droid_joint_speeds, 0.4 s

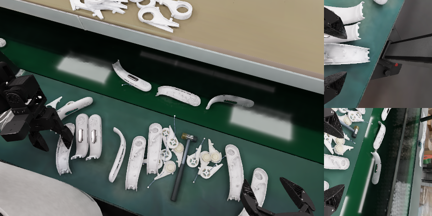R joints 32 -7 -59 -139 -1 43 77, 270 -445 215, 76 30 -58, 36 -93 0, 92. L joints -2 59 -31 -122 -16 -21 -93, 159 192 79, -45 -21 -87, -43 90 0, 68. Camera 146 -204 759, 38 13 -91, 33 -95 0

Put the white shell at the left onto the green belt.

[0.00, 0.00, 0.00, 0.00, 0.00, 0.00, 0.00, 0.00, -0.19, 0.06, -0.29, 0.11, -0.04, -0.02, 0.19, 0.28]
